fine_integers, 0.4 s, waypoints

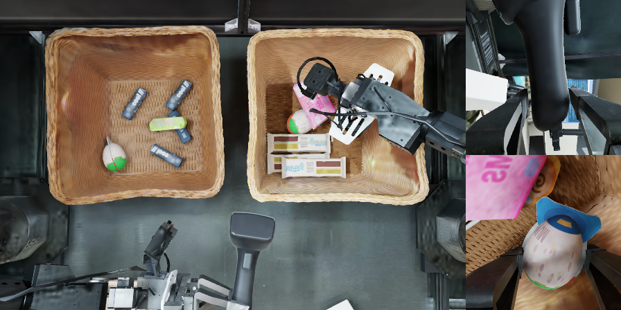R 242 -246 48, 7 -27 -96, 83 -51 21, 46. L -83 7 240, -1 -100 -2, -1 -2 100, 37. Camera 115 20 801, 5 0 -100, 1 -100 0
24202,-24616,4760,25171,13760,-913,4621,-8335,705,23963,15882,-93,-14,3690

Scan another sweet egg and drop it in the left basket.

17483,-15371,18810,25524,17669,3288,48,-8331,716,23952,15884,-96,-4,0
